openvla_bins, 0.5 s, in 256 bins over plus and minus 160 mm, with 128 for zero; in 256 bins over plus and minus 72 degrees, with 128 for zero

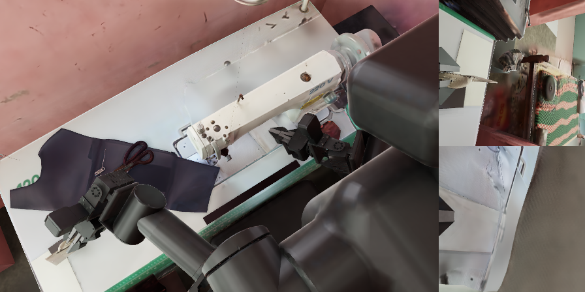R 165 -38 949, -68 -31 66, 59 -77 24, 0. L -365 244 790, -59 73 35, -71 -67 20, 9. Camera 939, 0 -29 -96

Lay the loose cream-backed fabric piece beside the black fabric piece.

128 128 128 128 128 128 1 154 173 155 128 128 128 0
